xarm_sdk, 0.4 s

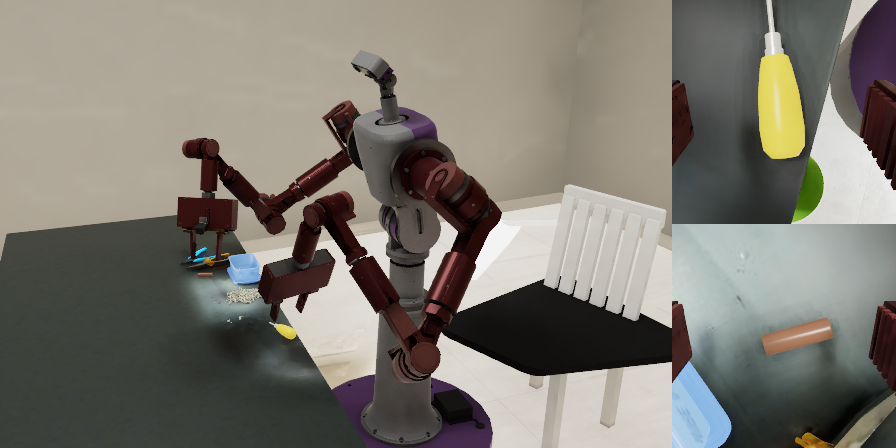R 554 -122 68, 15 29 -94, 85 -53 -3, 66. L 422 275 71, 12 -40 -91, -95 -30 1, 62. Base. Camera 762 1707 820, -29 -89 -34, -95 31 0
right.set_servo_cartesian([553.9, -121.7, 68.5, -178.0, -19.1, 57.6])
right.set_gripper_position(610)
left.set_servo_cartesian([421.6, 274.9, 70.5, 179.4, -24.7, -72.4])
left.set_gripper_position(570)
base.move(0.0, 0.0, 0.0)

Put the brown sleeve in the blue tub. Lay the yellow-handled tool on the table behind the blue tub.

right.set_servo_cartesian([562.6, -128.3, 48.5, -180.0, -9.2, 73.4])
right.set_gripper_position(577)
left.set_servo_cartesian([423.0, 274.3, 49.4, 180.0, -20.7, -67.5])
left.set_gripper_position(464)
base.move(-0.1, 0.0, 0.0)
